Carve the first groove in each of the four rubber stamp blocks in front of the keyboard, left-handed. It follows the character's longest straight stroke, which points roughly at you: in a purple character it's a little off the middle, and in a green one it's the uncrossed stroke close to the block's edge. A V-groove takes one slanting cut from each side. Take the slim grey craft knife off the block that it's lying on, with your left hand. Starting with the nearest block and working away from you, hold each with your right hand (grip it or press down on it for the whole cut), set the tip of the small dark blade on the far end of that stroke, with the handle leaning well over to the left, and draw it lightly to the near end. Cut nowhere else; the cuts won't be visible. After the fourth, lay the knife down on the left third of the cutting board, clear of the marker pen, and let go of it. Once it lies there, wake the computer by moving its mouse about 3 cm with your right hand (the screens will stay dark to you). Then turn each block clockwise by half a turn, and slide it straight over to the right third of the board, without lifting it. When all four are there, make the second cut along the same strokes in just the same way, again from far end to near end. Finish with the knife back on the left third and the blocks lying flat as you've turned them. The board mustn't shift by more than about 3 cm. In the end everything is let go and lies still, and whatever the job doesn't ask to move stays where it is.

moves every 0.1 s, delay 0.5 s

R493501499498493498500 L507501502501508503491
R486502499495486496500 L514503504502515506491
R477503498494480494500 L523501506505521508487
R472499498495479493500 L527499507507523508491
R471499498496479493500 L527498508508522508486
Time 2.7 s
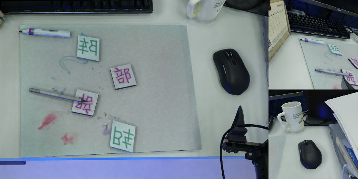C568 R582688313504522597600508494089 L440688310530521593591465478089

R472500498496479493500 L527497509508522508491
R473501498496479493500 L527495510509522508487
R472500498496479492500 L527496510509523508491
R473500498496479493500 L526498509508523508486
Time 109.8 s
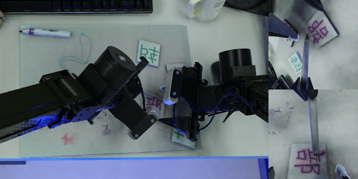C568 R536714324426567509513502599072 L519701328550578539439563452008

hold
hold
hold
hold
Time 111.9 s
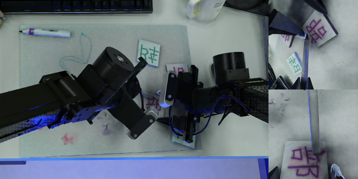C568 R535719324428569509513501599054 L519703329551577539439564453008

L498502495
L498502491
L497501487
L497502484
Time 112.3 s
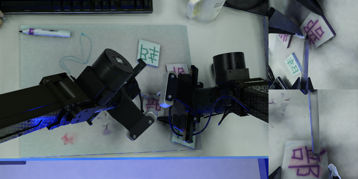C568 R535720324428568509513501599054 L519704329551577539439564453008

L497502484
L496502485
L496502485
L496502487
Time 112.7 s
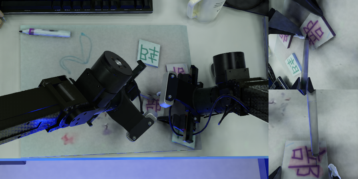C568 R535720324427568508513501599054 L519704327551576539439565454008

L497502489
L497502492
L497502494
L497496496
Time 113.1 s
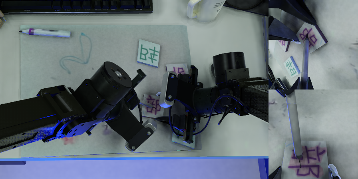C568 R535719324427568508512502599054 L519704322551576539439565454008

L497491497
L498488497
L499485499
R500500499499501499518 L500487499
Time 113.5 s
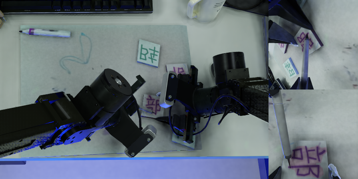C568 R535719324427568508512502599054 L519704320551576539439565454008

R500500499500501499518 L499490500
R501499499500500499513 L499493500
R501498499 L499494500
R504487499 L499494500
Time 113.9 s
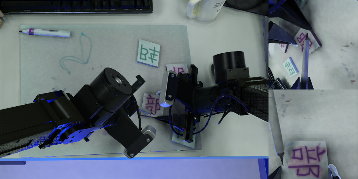C568 R535719324427568508512501599054 L518701319551577538438563453008

R507475500 L499495500
R512480509500497499500 L504495512500495499493
R514492516499493498500 L508495525500491499493
R517501519498491498500 L511498535500489500493
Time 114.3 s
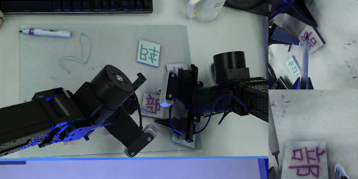C568 R535719324427568508513501599070 L518699319550578538438563453008

R517503519498490498500 L510502537500489501493
R514502516499492498500 L509503530500491501493
R512503513499493498500 L509503525499493500493
R511503511499493498500 L508503522499493500493
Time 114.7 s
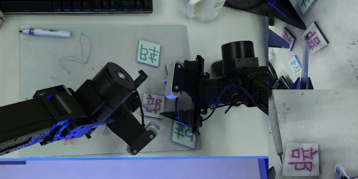C568 R539712329427568507510500600070 L521698323551576540441564452008

R511504510498494498500 L507502520500493501493
R510504507498495498500 L505502516500494501493
R507504503498497498500 L503501511500496501493
R506504502499496498500 L502501509500496500493
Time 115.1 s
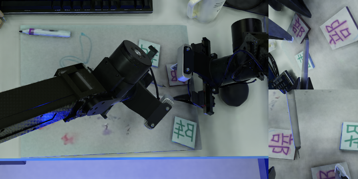C568 R544712337428570500500500600070 L525699335546577545446564446008

R506504503499496498500 L502501509500495500493
R507505503499496497500 L502501509500495500493
R506505501498497497500 L501501508500495501493
R506504501498497497500 L501500508500495501493
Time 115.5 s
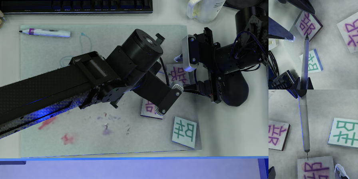C568 R547713342428570496494500600070 L528700341543577547449564443008

R506504502498496498500 L502500508500495501493
R505504501498497498500 L501500506500496501493
R504503497498498498500 L499500503
R503502496 L498500501
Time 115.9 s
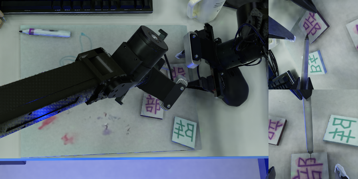C568 R548713344429570493490500600070 L530701343542577549451564441008

R502502497 L498499501
R502503497
R502503497
R502502498
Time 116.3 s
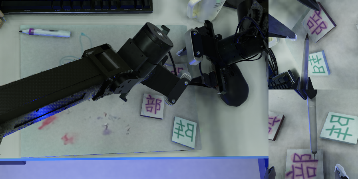C568 R549714346430570491487500599070 L531701346540577550453564439008

R501501498
hold
hold
hold
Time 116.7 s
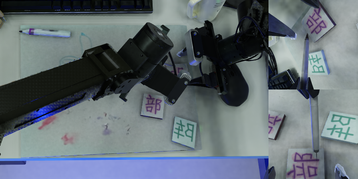C568 R549714345430571490487501599070 L531701346539577550453564439008

R499506500
R498512500 L500500500
R498515500 L500501500
R498514501 L500502500
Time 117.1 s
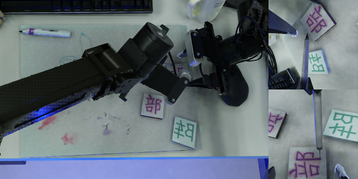C568 R549714345431571489487502599070 L530701346539577550453564439008

R498508501 L500502500
R499504501 L499503500
L499503500
L499503500
L500502501
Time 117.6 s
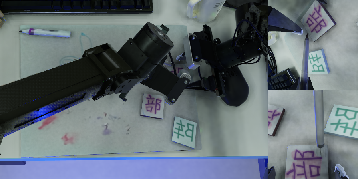C568 R549718345431571489486501599070 L530701346539577550453564439008

L500503501
R499501500500500500473 L500505501
R499500500500500500473 L500506501
R499500499500500500483 L499508500
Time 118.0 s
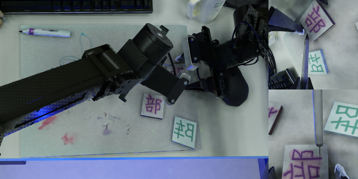C568 R549719345431572489486501599070 L530702346539577550453563439008

R500500499500500500491 L498509500
R500500500500500500491 L498507500
R500500500500500500491 L499504501
L500503499
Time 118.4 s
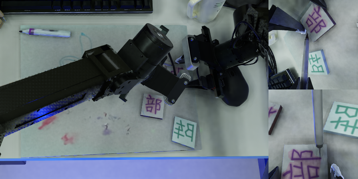C568 R549719345431572490486501599053 L530702346539577551453564439008

L500503496
L501502492
L501502488
L502502485
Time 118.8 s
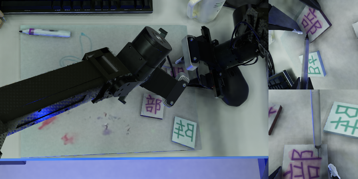C568 R549719345431572490486501599053 L530704345539577550453564439008

L502502484
L502502484
L501502485
L501502487
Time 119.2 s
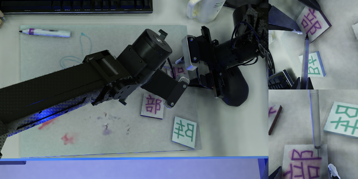C568 R549719345431572490486501599053 L530704344538576552454564439008

L501502489
L500502492
L500502493
L500497495
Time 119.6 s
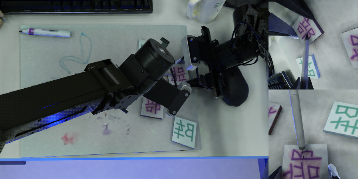C568 R549720345431572490486501599053 L531704340538576552454564439008

L500491496
L499488496
L500485498
R500499500500500500519 L501487499
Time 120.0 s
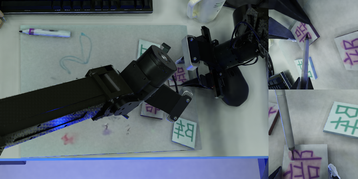C568 R549720345431572490486501599053 L532704338538576552454565439008

R500499500500500500519 L500490499
R500498500500500500514 L500493499
R500496500 L500494499
R503485500 L501494499
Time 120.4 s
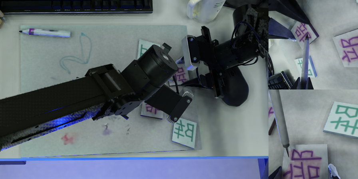C568 R549720345431572490486501599053 L531701337538577551453563439008

R506473500 L501494499
R498476507501505500500 L491495510499504498493
R489487513501511500500 L481496522499507498493
R488496511501509500500 L483496521500506499493
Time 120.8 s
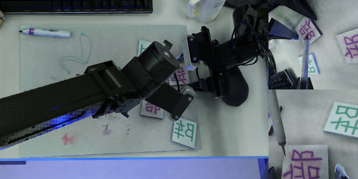C568 R549719345431571489486502599071 L531700337538577551453563439008

R485496513501509501500 L483498522501506500493
R483496516501510501500 L485499520501509499493
R480496518502511501500 L480499526501509499493
R480497518502511501505 L478500529501508499493
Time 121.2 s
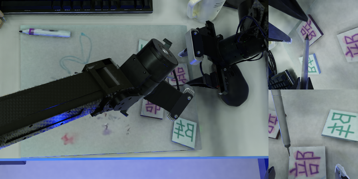C568 R548713346431572493492503600071 L529699340541578548452563439008

R484497517502511500505 L484501524500509499493
R487498516502509500500 L489502519500508499493
R490497514502507500500 L490505514500507500493
R494497510502505500500 L495504507499505500493
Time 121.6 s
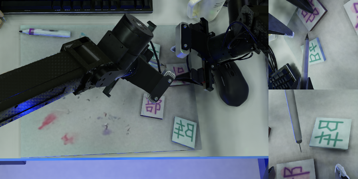C568 R542714350431572500503503600071 L520699349543578546448563442008

R496498508502505500500 L497503506499505500493
R496498507502505500500 L497503506499505500493
R495497508502505500500 L496503507500505500493
R495496508502505501500 L495503506500504500493
